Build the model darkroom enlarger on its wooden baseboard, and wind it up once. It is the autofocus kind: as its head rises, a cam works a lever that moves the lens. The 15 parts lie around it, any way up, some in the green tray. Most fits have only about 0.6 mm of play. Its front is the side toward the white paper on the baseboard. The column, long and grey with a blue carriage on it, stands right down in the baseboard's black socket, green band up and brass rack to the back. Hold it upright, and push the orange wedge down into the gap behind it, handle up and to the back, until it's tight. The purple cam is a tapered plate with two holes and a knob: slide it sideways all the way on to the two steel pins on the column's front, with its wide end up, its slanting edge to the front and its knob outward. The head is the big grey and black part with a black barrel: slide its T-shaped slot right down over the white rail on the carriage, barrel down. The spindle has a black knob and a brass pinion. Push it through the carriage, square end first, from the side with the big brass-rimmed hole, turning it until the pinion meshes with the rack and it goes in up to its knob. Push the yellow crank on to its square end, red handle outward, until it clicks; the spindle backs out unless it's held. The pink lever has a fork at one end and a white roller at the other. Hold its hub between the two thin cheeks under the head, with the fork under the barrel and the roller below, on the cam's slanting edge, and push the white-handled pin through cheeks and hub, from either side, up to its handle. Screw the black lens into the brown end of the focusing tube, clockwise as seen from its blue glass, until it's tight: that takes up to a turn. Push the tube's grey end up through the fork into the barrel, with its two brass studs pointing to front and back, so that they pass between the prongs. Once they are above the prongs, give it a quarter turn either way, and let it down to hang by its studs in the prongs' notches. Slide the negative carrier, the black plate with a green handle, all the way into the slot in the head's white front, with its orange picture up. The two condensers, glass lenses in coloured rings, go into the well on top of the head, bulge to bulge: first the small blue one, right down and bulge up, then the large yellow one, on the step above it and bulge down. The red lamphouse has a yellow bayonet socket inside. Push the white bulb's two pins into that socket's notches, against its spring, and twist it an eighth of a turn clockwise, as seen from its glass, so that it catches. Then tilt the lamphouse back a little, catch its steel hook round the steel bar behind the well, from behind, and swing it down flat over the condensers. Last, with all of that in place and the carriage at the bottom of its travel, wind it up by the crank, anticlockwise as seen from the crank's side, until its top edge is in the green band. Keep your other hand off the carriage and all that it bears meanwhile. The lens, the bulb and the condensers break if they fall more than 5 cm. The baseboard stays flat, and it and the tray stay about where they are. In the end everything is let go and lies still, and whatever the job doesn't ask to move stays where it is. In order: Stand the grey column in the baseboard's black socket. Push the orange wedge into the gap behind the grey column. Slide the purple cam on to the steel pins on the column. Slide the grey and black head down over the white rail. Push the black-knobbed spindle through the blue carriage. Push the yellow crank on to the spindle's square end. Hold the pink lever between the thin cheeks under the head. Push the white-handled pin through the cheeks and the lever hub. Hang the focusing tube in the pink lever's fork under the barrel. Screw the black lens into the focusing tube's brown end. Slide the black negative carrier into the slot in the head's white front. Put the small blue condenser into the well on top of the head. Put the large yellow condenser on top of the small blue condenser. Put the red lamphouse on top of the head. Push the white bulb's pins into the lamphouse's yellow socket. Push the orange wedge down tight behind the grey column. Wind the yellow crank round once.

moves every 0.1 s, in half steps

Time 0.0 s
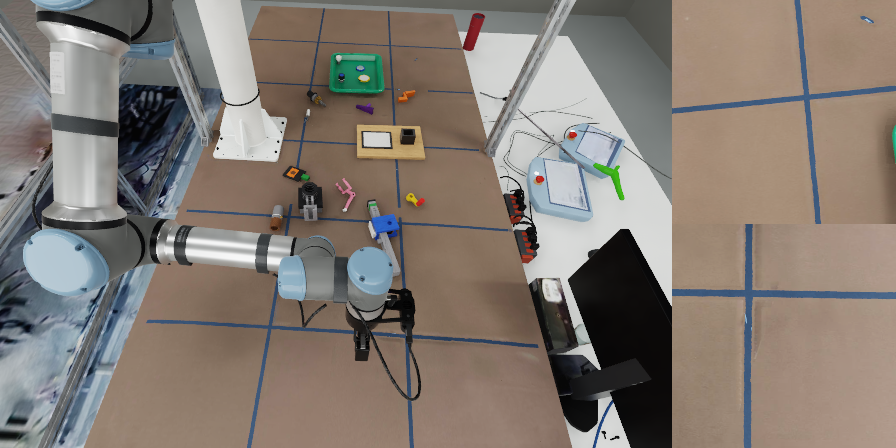C555 R513706312500600495496495400087 L551682735497600499482499402087

R501502512500504500495
R504506522500508500495
R510512555500518500490
R515518585502526500490
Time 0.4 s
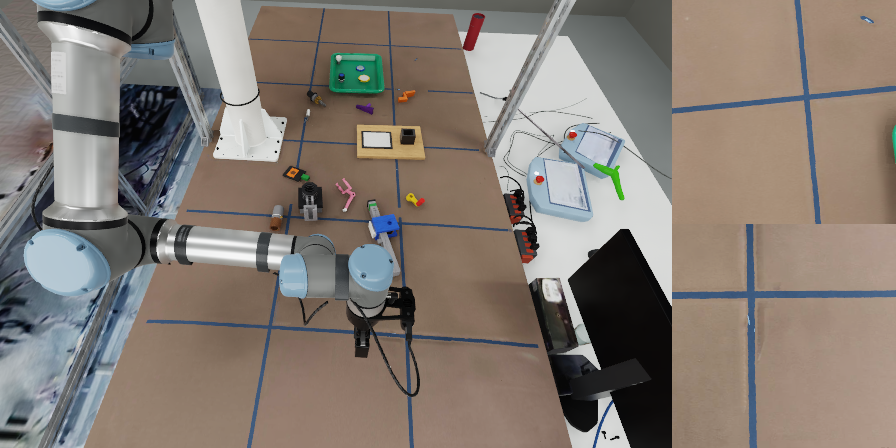C555 R514707315500600495493495400083 L551682735497600499482499402087

R522528630502540498487
R528536666502550498489
R533544698502560498487
R535548715502566498489
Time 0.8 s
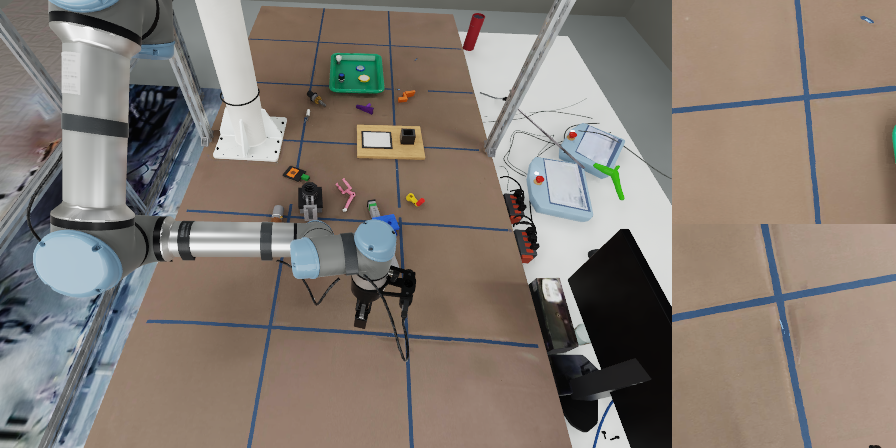C555 R517711333500600495474495404073 L551682735497600499482499402087

R539550727502570498487
R539550733504572498490
R539550735504572498487
R540550737504572498489
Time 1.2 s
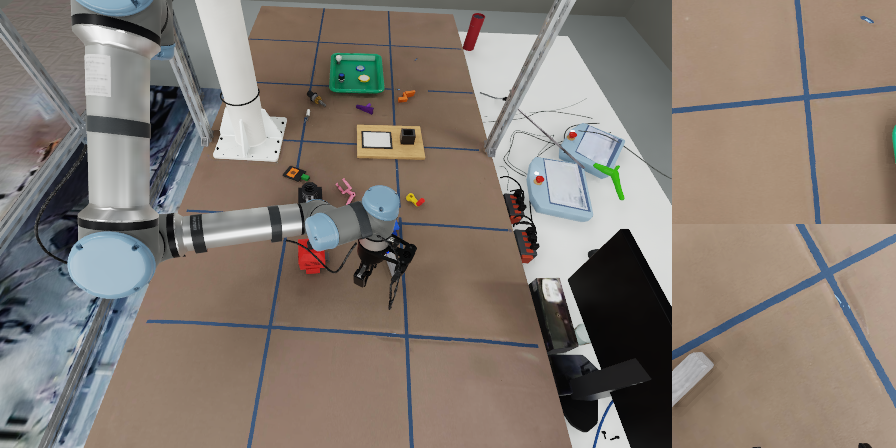C555 R522717360499600496446496416062 L551682735497600499482499402087

R540550737504572498489
R540550739502572498492
R540550739502574498495
R540550739502574498500
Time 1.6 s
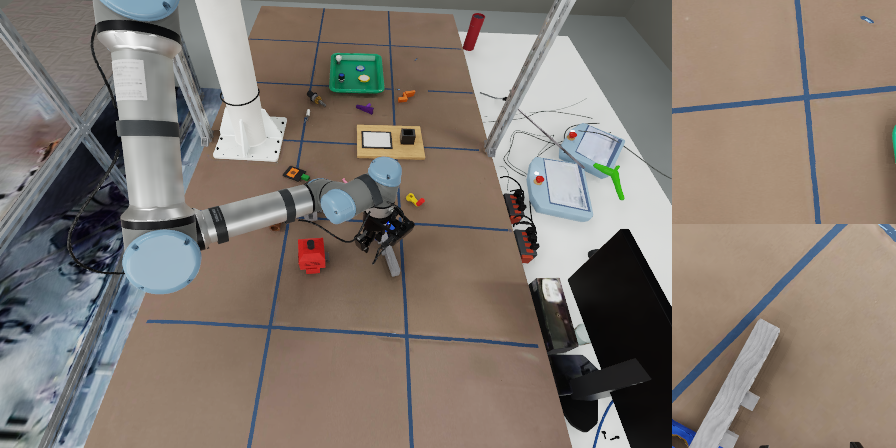C555 R526722385499600498426498433054 L551682735497600499482499402087

R539550735504572498500
R539552731504572498500
R534546707504564498500
R530542688502558498500
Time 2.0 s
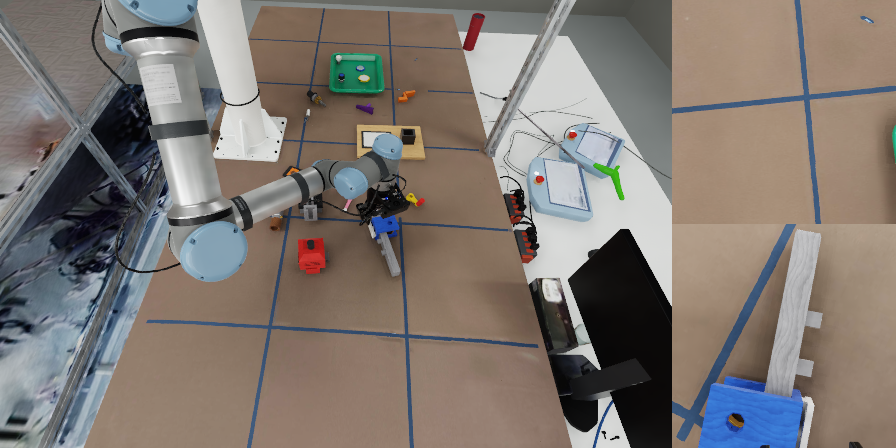C555 R532729415500600499408499461053 L551682735497600499482499402087

R524532646502544500500
R518524611500534500500
R512516571500522500500
R507510542500512500500
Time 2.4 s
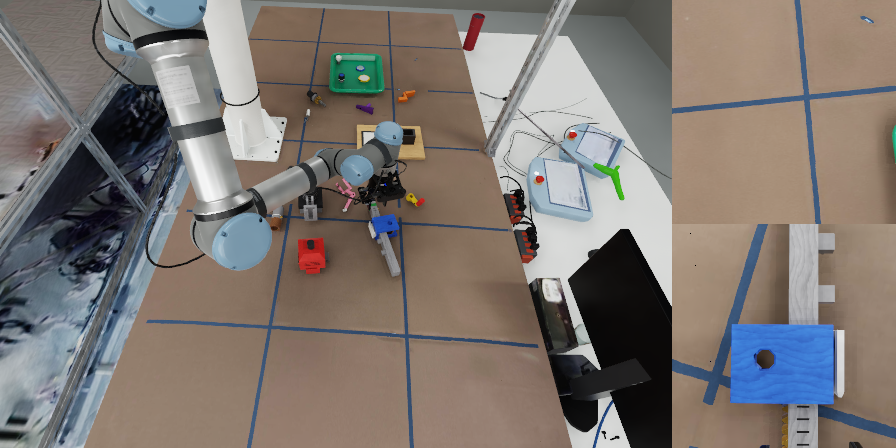C555 R534732430500600500403500475053 L551682735497600499482499402087

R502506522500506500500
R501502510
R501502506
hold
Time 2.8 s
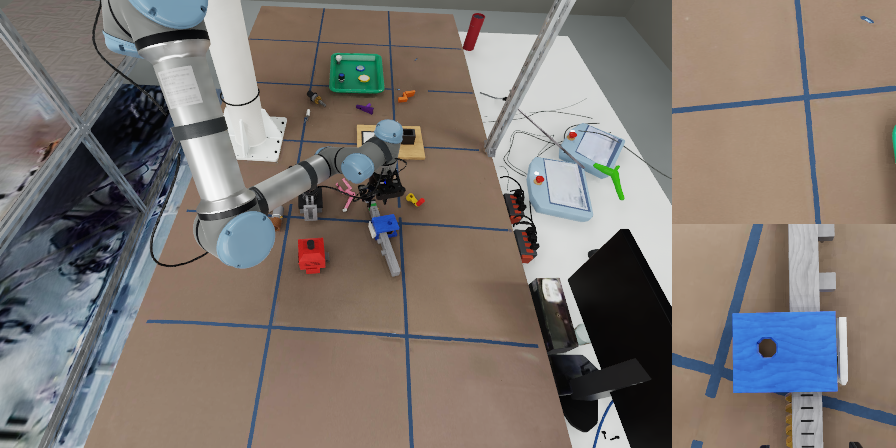C555 R535732432500600500403500477053 L551682735497600499482499402087

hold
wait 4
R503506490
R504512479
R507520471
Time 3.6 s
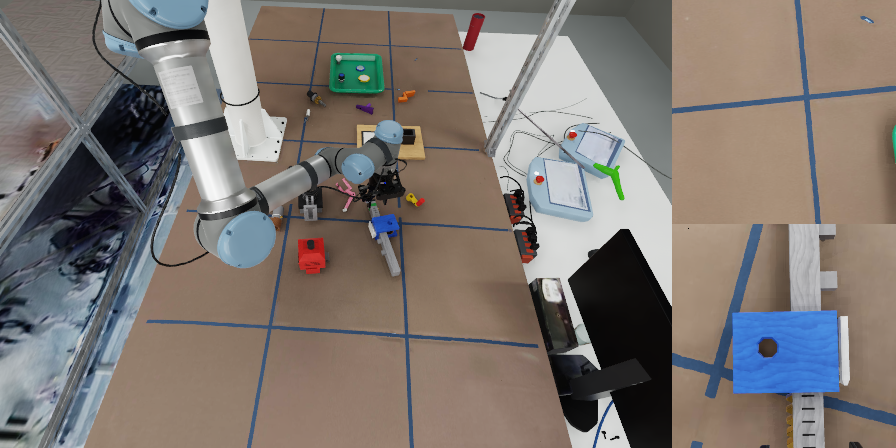C555 R535733432500600500403500477053 L551682735497600499482499402087

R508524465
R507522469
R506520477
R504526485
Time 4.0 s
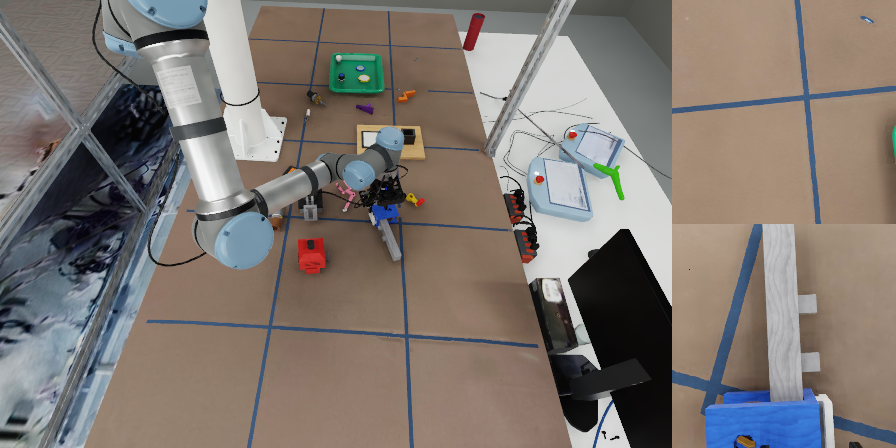C555 R536736428500600500403500477053 L551682735497600499482499402087

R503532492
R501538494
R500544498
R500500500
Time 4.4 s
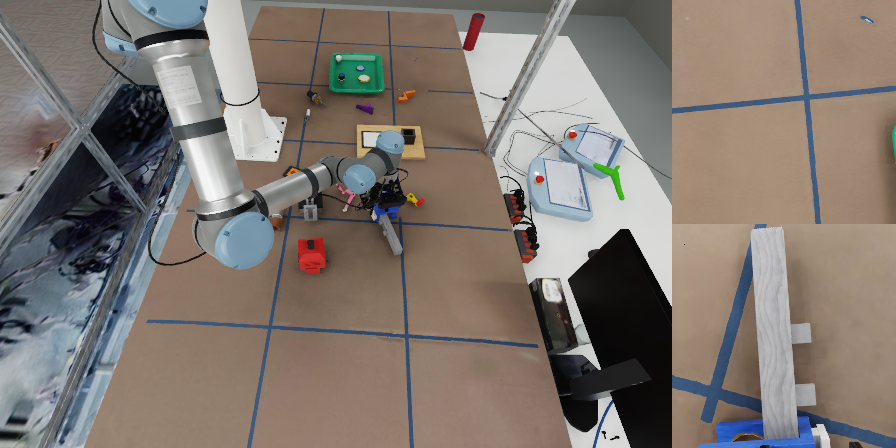C555 R536738428500600500403500477053 L551682735497600499482499402087

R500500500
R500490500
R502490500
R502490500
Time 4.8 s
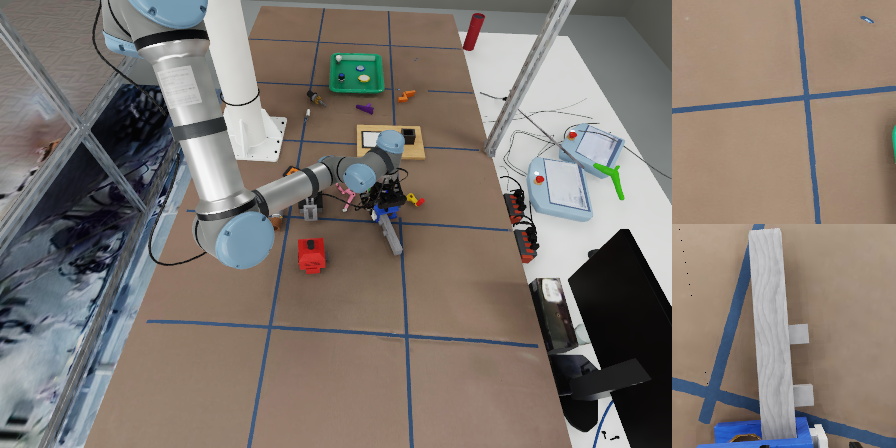C555 R536737428500600499403500477053 L551682735497600499482499402087

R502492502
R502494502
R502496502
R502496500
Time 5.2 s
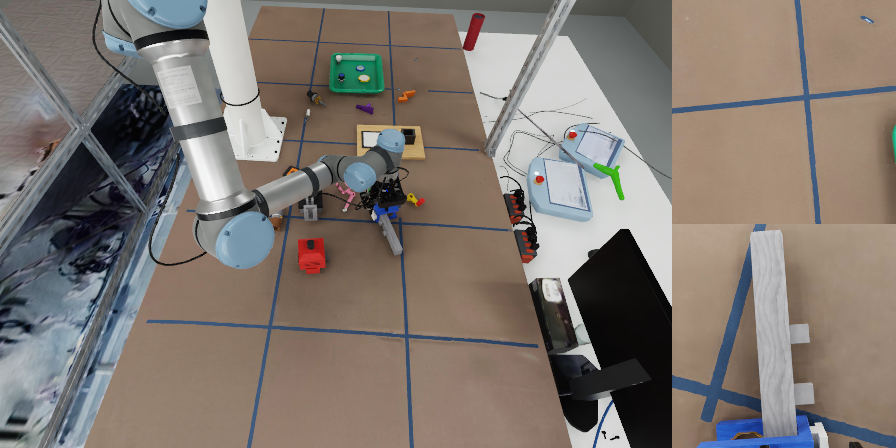C555 R536737428500600499403500477053 L551682735497600499482499402087

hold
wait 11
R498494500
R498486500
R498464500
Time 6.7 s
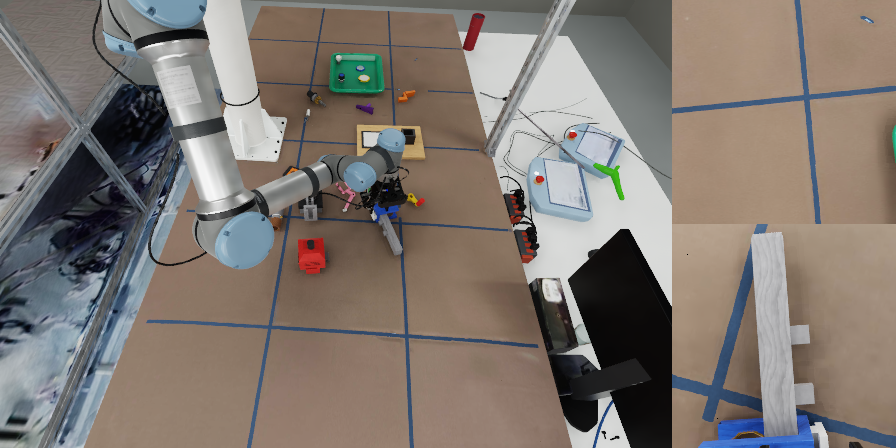C555 R536736428500600500403500477053 L551682735497600499482499402087

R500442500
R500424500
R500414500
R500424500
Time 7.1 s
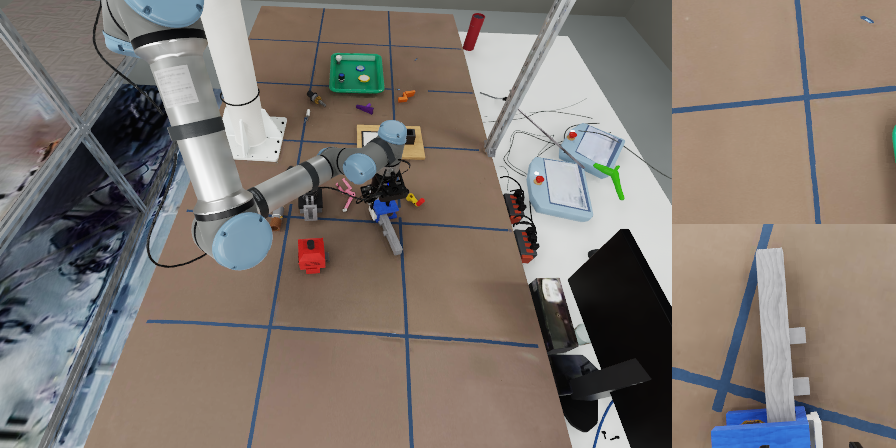C555 R536728428500600500403500477053 L551682735497600499482499402087

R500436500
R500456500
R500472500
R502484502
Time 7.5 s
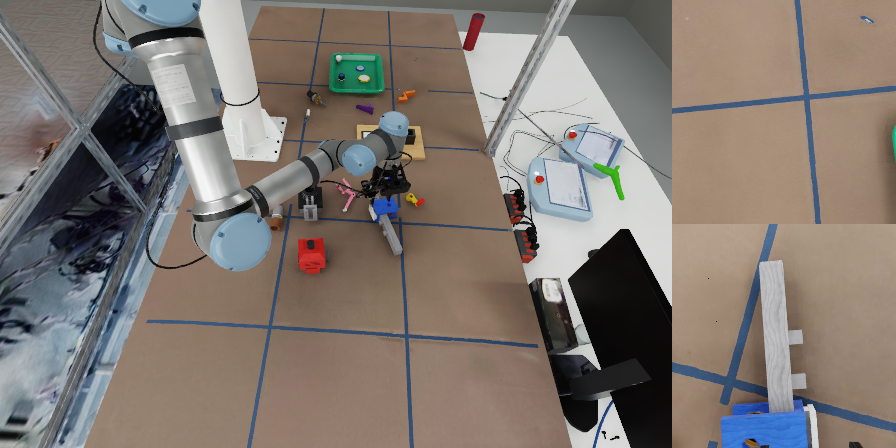C555 R536722428500600499403500477053 L551682735497600499482499402087

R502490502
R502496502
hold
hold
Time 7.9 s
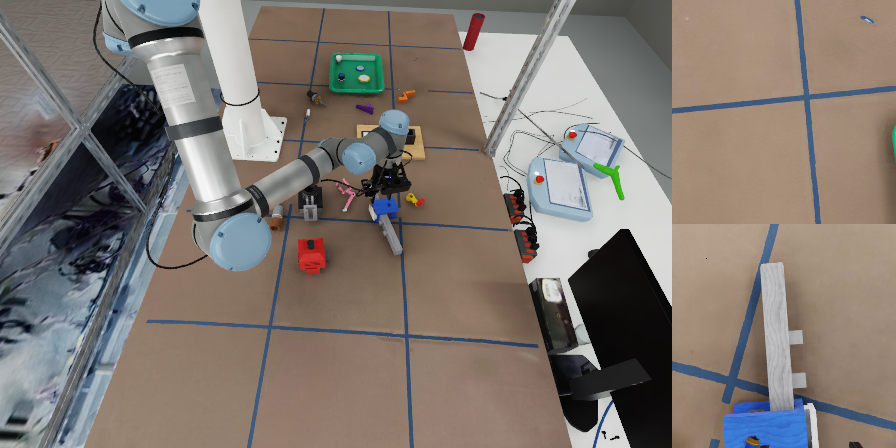C555 R536721428500600500403500477053 L551682735497600499482499402087

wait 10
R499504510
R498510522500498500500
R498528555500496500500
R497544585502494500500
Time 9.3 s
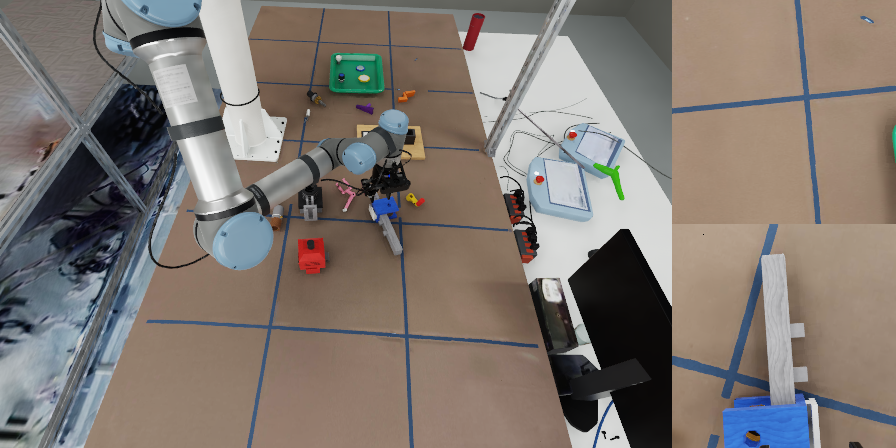C555 R536723431500600500403500477053 L551682735497600499482499402087

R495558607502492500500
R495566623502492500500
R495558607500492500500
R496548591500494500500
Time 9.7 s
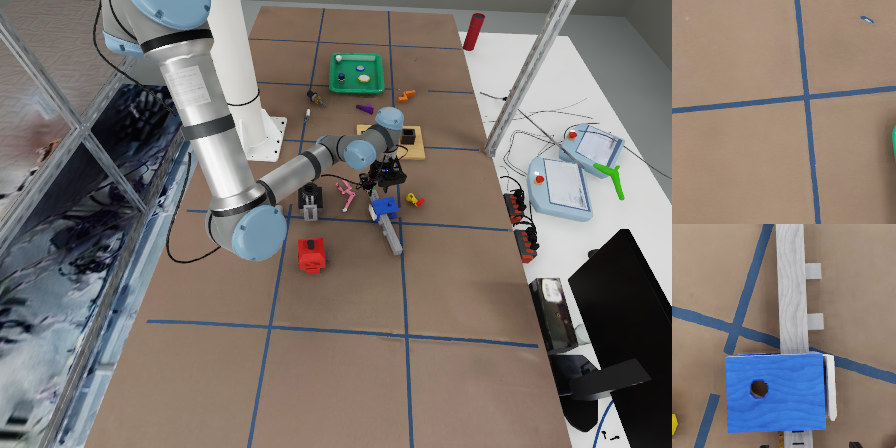C555 R535730444500600500404500474053 L551682735497600499482499402087

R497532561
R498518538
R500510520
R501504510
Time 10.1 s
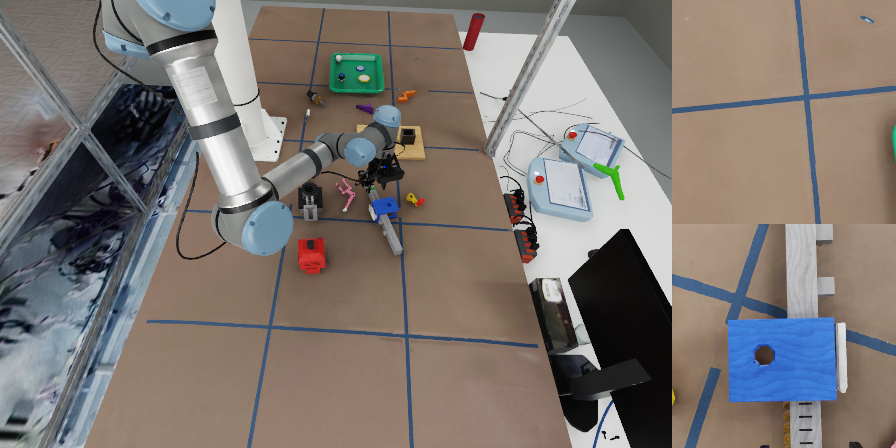C555 R535733449500600500404500472053 L551682735497600499482499402087

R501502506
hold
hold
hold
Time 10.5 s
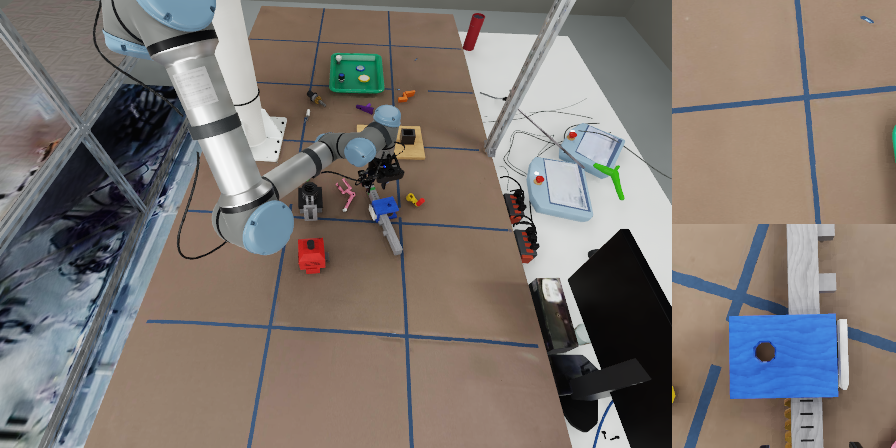C555 R535733450500600500404500472053 L551682735497600499482499402087

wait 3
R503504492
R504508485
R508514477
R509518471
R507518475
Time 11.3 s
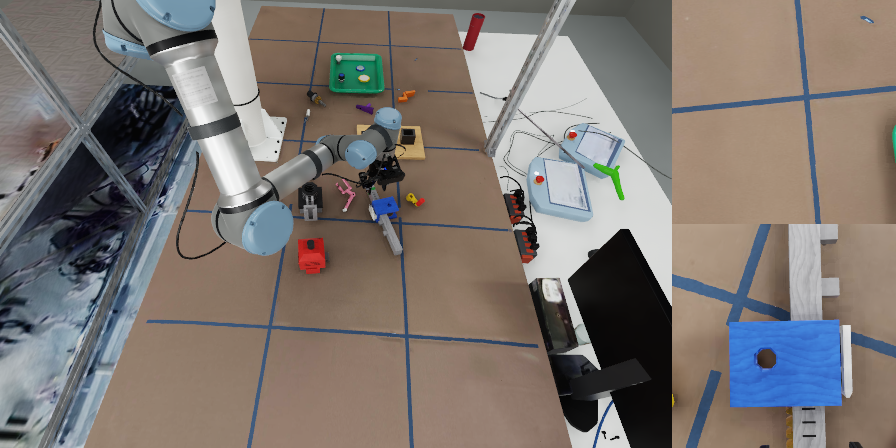C555 R536735448500600500404500472053 L551682735497600499482499402087

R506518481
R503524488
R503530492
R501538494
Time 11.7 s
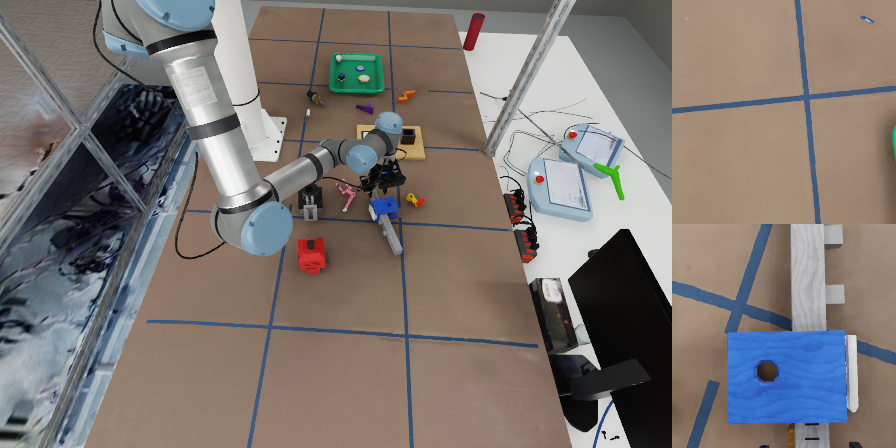C555 R537737447500600500404500472053 L551682735497600499482499402087

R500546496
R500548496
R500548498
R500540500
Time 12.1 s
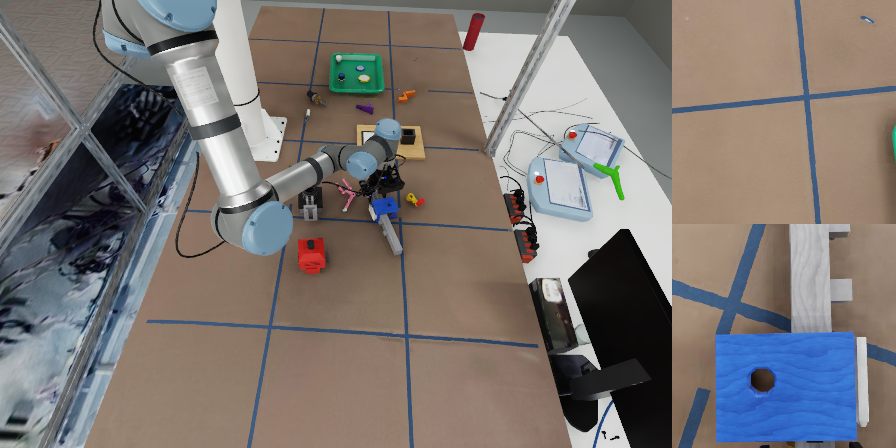C555 R537743446500600500404500472053 L551682735497600499482499402087

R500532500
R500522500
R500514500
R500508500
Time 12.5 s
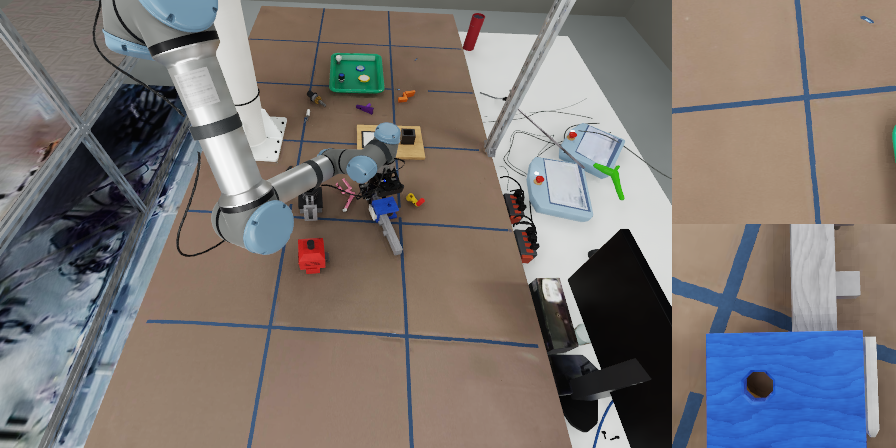C555 R537746446500600500404500472053 L551682735497600499482499402087

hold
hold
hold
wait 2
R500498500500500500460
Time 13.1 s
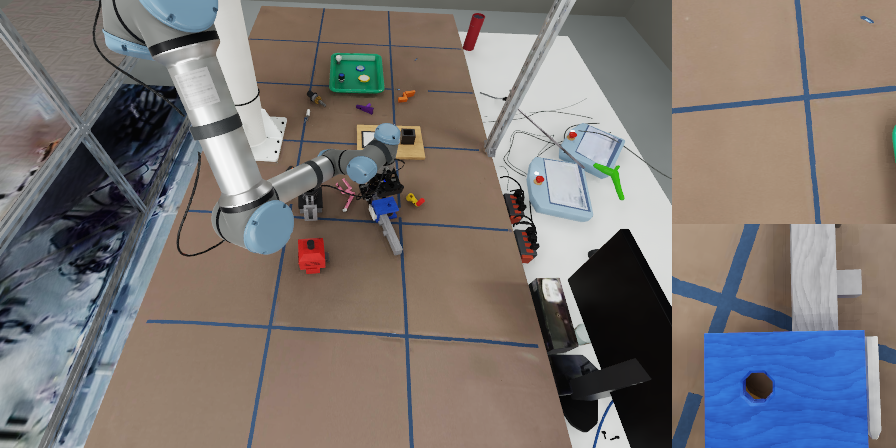C555 R537746446500600500404500472053 L551682735497600499482499402087

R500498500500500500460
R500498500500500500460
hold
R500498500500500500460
